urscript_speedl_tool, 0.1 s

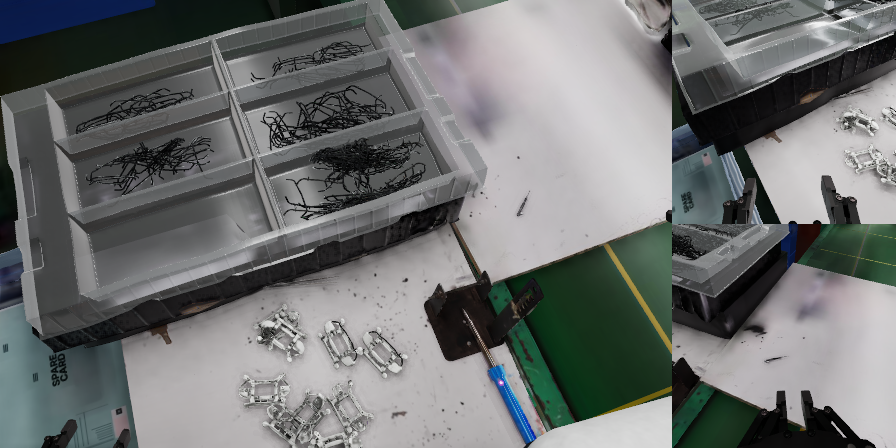R 472 683 359, -60 48 64, 71 -4 70, 14. L -295 710 70, 14 49 86, 99 0 -16, 61. Camera 905, -1 89 45, 100 1 0

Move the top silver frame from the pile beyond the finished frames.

speedl(in_tool([0.032, -0.009, 0.049, 0.05, 0.11, -0.14]), a=5) # right
rq_move(204) # right
speedl(in_tool([-0.011, 0.025, 0.052, -0.08, 0.07, -0.02]), a=5) # left
rq_move(36) # left
